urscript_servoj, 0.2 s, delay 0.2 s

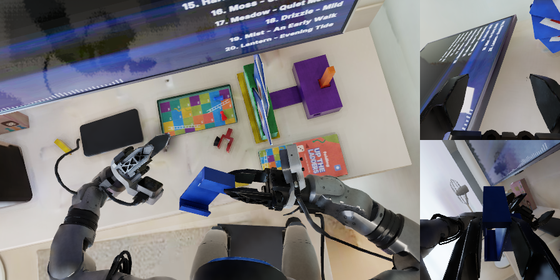R joints -37 -54 35 -33 96 9 27, 198 34 221, 6 96 27, 85 9 -51, 25. L joints -28 79 -42 15 51 -32 80, 276 176 165, 48 -76 44, 47 -20 -86, 67. Camera 156 -6 850, 18 12 -98, 3 -99 -12
servoj([-0.6447, -0.9447, 0.6138, -0.5698, 1.6824, 0.1535, 0.4735]) # right
rq_move(176) # right
servoj([-0.4934, 1.3874, -0.7396, 0.2681, 0.8870, -0.5525, 1.3927]) # left
rq_move(48) # left

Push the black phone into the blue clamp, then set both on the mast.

servoj([-0.6267, -0.9160, 0.5646, -0.5656, 1.6798, 0.1921, 0.4737]) # right
rq_move(255) # right
servoj([-0.1523, 1.4273, -0.5137, -0.0805, 0.3265, -0.2576, 1.0869]) # left
